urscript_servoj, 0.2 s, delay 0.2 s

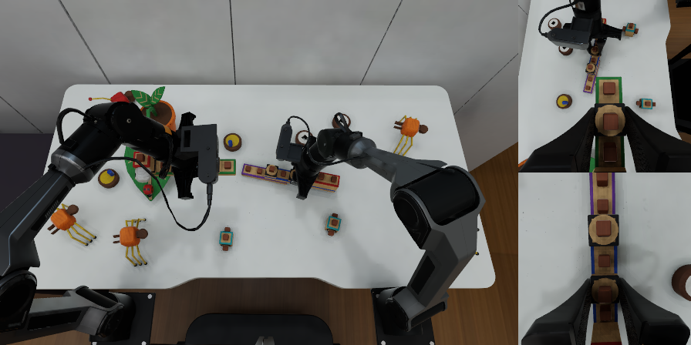R joints 22 112 -63 17 36 -65, 321 -111 43, 5 25 -97, 97 -23 -1, 30. L joints -23 88 -71 -27 63 76, 268 86 240, 8 -50 -86, -100 -1 -9, 31. Camera -1 -1 854, 38 -1 -93, -2 -100 1
servoj([0.3837, 1.9631, -1.0952, 0.2977, 0.6333, -1.1327]) # right
rq_move(177) # right
servoj([-0.4057, 1.5343, -1.2308, -0.4708, 1.1078, 1.3235]) # left
rq_move(176) # left

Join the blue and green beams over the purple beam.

servoj([0.3834, 1.9554, -1.0887, 0.3064, 0.6226, -1.1338]) # right
rq_move(255) # right
servoj([-0.3746, 1.7492, -1.4996, -0.4593, 1.1753, 1.4012]) # left
rq_move(255) # left
